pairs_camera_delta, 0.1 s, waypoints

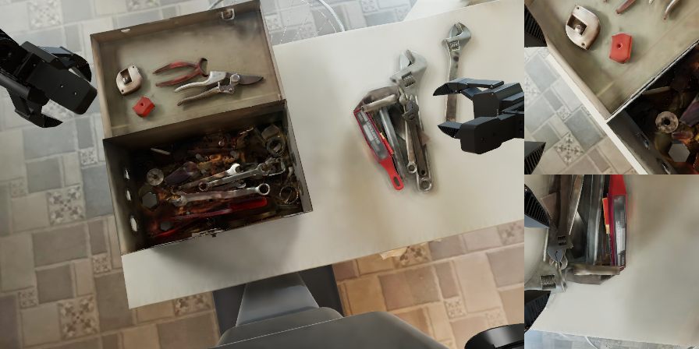R 381 -140 634, -27 -23 93, -32 -89 -31, 65. L -376 -147 597, -8 11 99, -48 86 -14, 93. Camera 772, 0 -14 -99

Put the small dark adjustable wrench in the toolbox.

R: position x=+6 y=+4 z=+15 rotation rx=-1.6 ry=+7.9 rz=-18.9 grip=-14 | L: position x=-24 y=+31 z=-14 rotation rx=-1.3 ry=+3.7 rz=+13.7 grip=+1
